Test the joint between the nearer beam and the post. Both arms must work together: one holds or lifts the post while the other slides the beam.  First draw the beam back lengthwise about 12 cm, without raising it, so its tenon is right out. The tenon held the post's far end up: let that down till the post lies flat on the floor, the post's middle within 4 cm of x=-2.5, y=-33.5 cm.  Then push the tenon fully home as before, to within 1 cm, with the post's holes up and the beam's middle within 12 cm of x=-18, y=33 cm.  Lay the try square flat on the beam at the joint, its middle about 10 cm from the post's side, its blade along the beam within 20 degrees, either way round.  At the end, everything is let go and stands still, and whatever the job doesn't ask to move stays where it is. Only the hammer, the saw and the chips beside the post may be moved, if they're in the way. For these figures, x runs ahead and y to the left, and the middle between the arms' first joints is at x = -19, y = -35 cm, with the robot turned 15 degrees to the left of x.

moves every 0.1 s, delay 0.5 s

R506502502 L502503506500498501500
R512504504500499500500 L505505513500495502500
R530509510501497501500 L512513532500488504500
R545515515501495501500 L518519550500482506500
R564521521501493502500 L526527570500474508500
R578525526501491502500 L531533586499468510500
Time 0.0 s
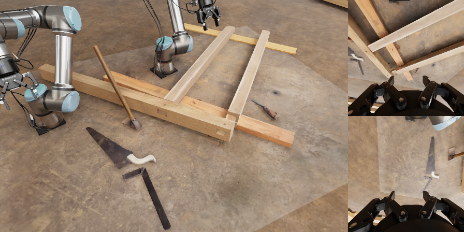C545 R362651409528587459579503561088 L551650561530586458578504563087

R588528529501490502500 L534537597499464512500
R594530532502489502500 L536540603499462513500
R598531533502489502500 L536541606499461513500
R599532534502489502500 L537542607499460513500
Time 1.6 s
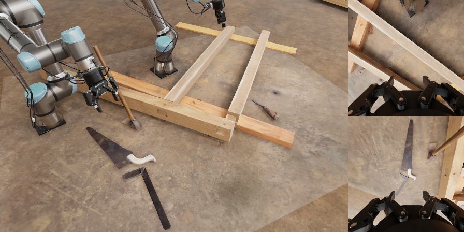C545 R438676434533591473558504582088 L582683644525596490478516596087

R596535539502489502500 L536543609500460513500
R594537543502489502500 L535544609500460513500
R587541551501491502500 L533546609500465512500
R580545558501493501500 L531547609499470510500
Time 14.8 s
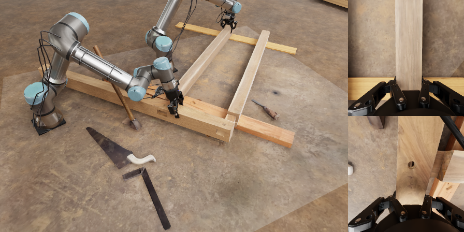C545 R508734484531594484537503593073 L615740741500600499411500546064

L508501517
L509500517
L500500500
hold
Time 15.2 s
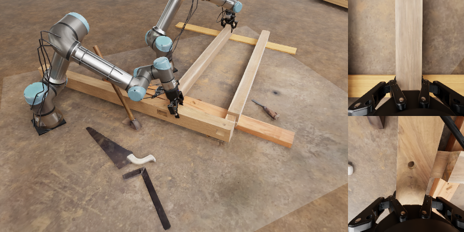C545 R508734484531594484537503593073 L617740744500600499411500546064

L499500499
L496500492
L494500488
L495501487
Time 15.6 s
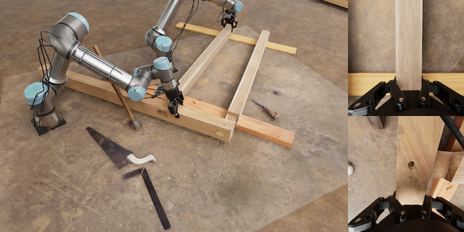C545 R508734484531594484537503593073 L617740745500600499411500546064

L496502488
L500500500500500500490
L500500500
L501500501
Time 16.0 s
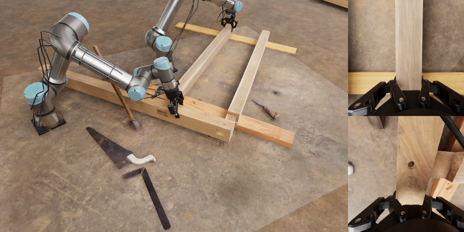C545 R508734484531594484537503593073 L617739746501600500411501546064

hold
hold
hold
hold
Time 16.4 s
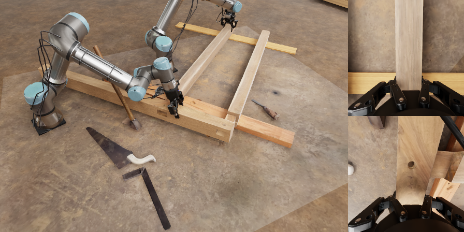C545 R508734483531594484537503593073 L616739745501600501411501546064

hold
hold
hold
hold
hold
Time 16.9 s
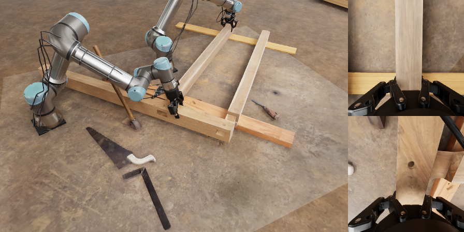C545 R508734483531594484537503593073 L617739745501600501411500546064

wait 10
L501502500
L502502501
L503503501
L504503501499500500490
L505503501
L505503503
L506502505
L506501507
L506501509
L505501509
L505501509
L505501510
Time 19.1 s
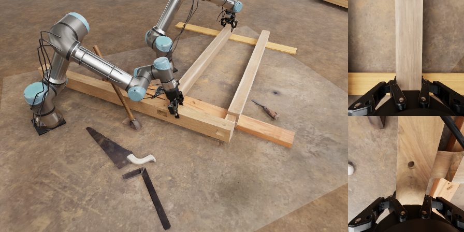C545 R508734483531594484537503593073 L617740745500600500411500546064

L505500510
L505501509
L505501509
L505501509
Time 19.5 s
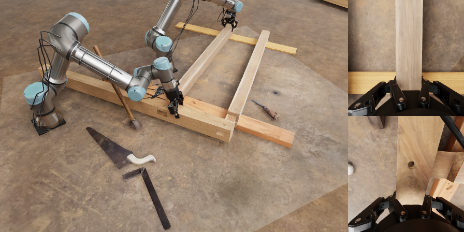C545 R508734483531594484537503593073 L618740747500600499411501546064

L506500511
L506501510
L505501509
L505501509
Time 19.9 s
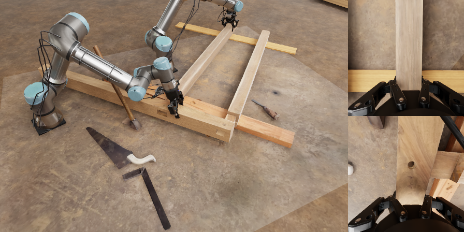C545 R508734484531594484537503593073 L619740748500600499411501546064

L504501508
L504501508
L504501508
L504501508
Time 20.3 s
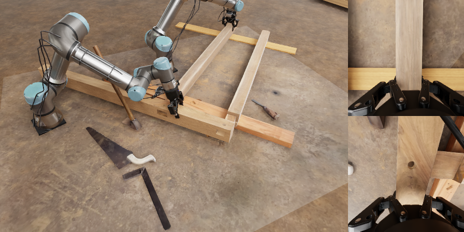C545 R508734483531594484537503593073 L620740751501600500411501546064

L505501508
L505501508
L505502508
L505502508
